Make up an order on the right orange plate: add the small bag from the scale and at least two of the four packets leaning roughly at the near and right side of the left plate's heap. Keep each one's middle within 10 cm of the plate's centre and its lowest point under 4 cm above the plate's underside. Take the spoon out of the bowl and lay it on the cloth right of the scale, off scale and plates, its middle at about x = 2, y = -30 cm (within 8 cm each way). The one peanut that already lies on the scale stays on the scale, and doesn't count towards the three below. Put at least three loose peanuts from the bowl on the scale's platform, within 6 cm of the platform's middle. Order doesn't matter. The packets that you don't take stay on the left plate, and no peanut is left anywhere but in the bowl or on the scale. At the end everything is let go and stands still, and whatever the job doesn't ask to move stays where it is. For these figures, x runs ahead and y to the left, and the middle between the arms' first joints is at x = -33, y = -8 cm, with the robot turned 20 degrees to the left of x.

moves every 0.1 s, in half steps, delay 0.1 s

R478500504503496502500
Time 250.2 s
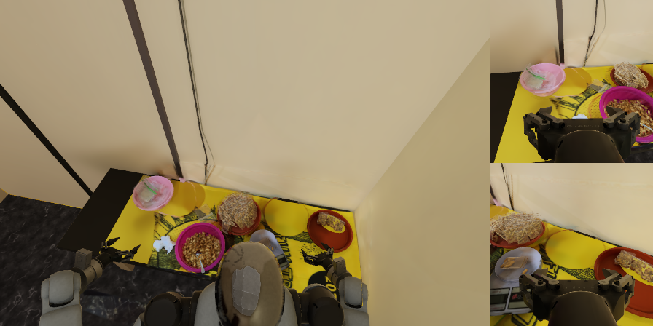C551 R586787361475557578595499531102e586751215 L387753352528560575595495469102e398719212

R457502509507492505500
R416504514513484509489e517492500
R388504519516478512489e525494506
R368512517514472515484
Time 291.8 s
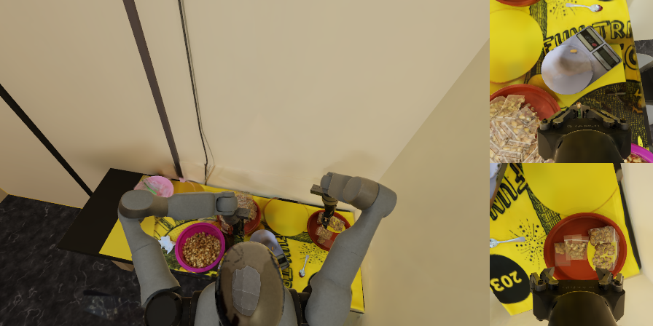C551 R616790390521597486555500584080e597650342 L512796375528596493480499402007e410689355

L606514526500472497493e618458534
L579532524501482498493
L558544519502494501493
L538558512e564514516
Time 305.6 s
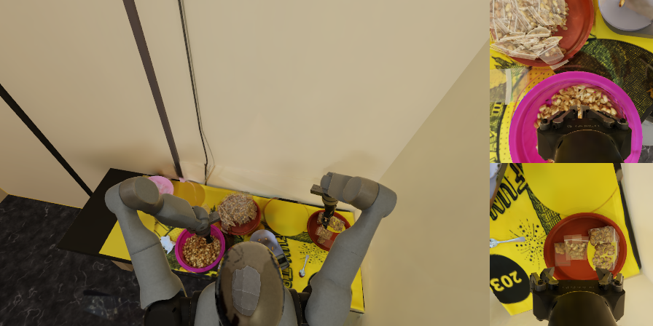C551 R616790390521597486555500584080e597650342 L467805373512599506552499414008e420654345

L609452494504504491493e546472498
L633480489503506490493e560498526
L636492495505506489493
L637500497505504489493
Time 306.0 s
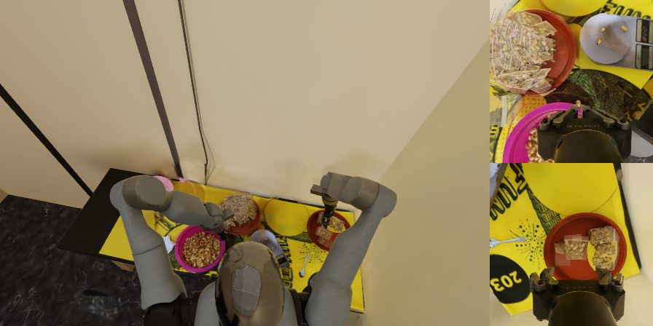C551 R616790390521597486555500584080e597650342 L489796372518598508550498413008e427648344

L637500497507504490493
L636504498507506490493e539554545
L632508498505506489493e527570548
L604526498501502491493
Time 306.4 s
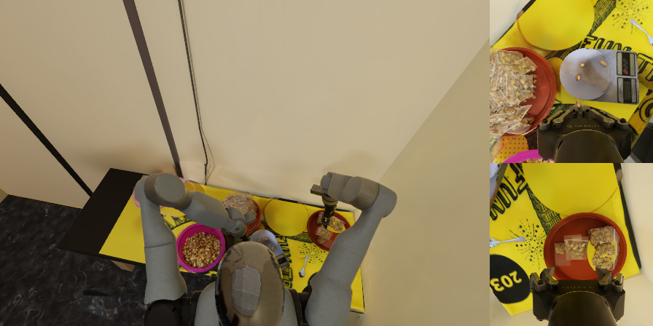C551 R616790390521597486555500584080e597650342 L516797371525596512547499412008e438655352

L579538499
L550556501e519584538
L539566503e502600538
L524562500
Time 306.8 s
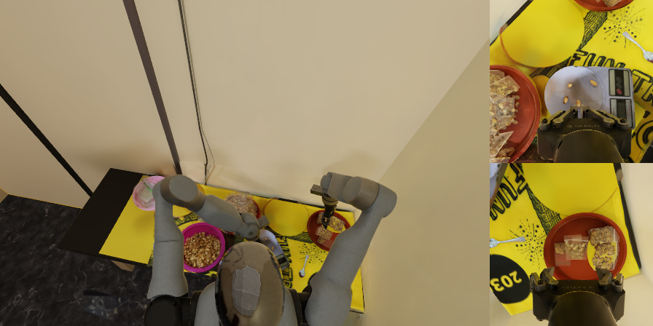C551 R616790390521597486555500584080e597650342 L530806371527595513546499411008e445669360

L522546501
L511532505e491554513
L502524504e477552511
L503512502501498498514
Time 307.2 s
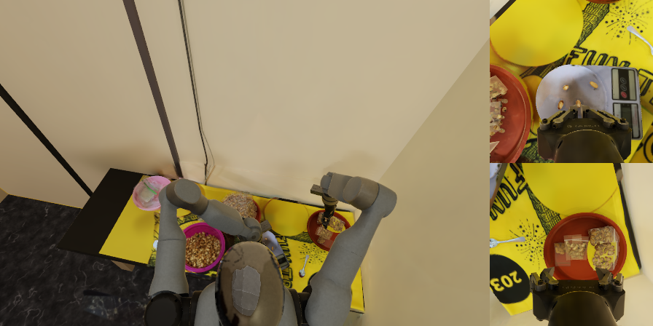C551 R616790390521597486555500584080e597650342 L533815371527595512546498411008e445681364

L504502501501500498512
L503500500500500500509
Le492510501
Le492510501
